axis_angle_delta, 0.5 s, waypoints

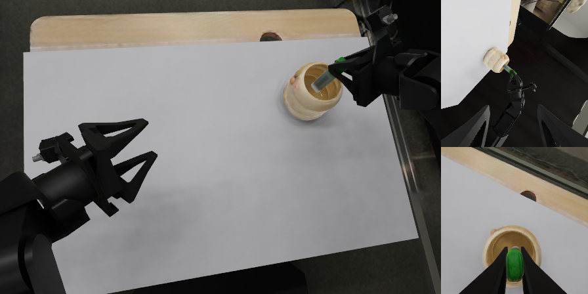R 721 -222 149, 57 32 -76, 49 -87 0, 15. L 605 131 205, 50 -80 -32, 63 9 77, 55. Base. Camera 504 96 609, 20 -17 -97, -15 -98 14

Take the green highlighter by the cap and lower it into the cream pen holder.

right position: -0.1 -0.1 -2.4; rotation: -0.18 0.86 -0.48 0.4; gripper: 0.0
left position: 0.0 0.0 0.0; rotation: -0.04 0.92 0.40 0.1; gripper: 5.6
